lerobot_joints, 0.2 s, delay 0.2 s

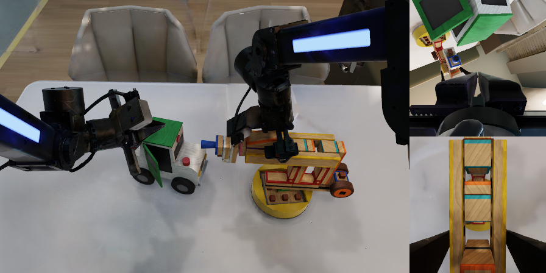R joints 17 125 93 -61 17 -63, 387 -182 194, -3 -28 -96, -99 16 -2, 67. L joints -8 118 53 30 54 58, 427 71 242, 39 -86 -34, 87 23 43, 0. Camera 5 27 702, 64 -7 -76, -11 -99 0
{"right_j1.pos": 16.6, "right_j2.pos": 125.1, "right_j3.pos": 93.1, "right_j4.pos": -61.4, "right_j5.pos": 16.8, "right_j6.pos": -62.5, "right_grip.pos": 80, "left_j1.pos": -7.7, "left_j2.pos": 118.0, "left_j3.pos": 53.1, "left_j4.pos": 30.1, "left_j5.pos": 54.4, "left_j6.pos": 58.4, "left_grip.pos": 0}

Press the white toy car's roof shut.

{"right_j1.pos": 17.6, "right_j2.pos": 126.5, "right_j3.pos": 94.5, "right_j4.pos": -62.2, "right_j5.pos": 17.1, "right_j6.pos": -61.3, "right_grip.pos": 32, "left_j1.pos": -1.5, "left_j2.pos": 122.2, "left_j3.pos": 49.0, "left_j4.pos": 28.6, "left_j5.pos": 60.6, "left_j6.pos": 70.2, "left_grip.pos": 0}
